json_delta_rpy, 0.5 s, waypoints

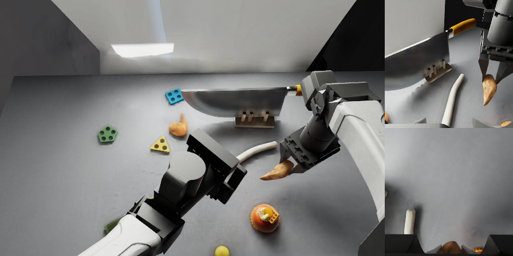R 421 -174 69, 2 -4 -100, -84 -54 0, 28. L 400 -22 105, 72 -58 -38, -64 -77 -2, 71. Camera 142 32 736, 49 2 -87, 5 -100 0

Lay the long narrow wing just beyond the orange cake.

{"right": {"position": {"x": 6.5, "y": 6.4, "z": -41.2}, "rotation": {"roll": 9.5, "pitch": 6.1, "yaw": 1.9}, "grip": 0.00}, "left": {"position": {"x": 30.9, "y": 77.0, "z": -22.6}, "rotation": {"roll": 5.6, "pitch": 7.8, "yaw": 23.5}, "grip": 0.96}}
